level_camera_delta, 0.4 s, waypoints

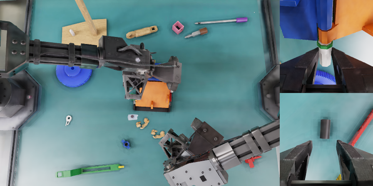R 118 739 9, 31 88 35, 75 0 -66, 32. L -63 724 217, -23 97 12, -6 11 -99, 13. Camera 792, -4 97 22, 100 5 0

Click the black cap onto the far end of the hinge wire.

R495500496503508497499 L500500500500500500487
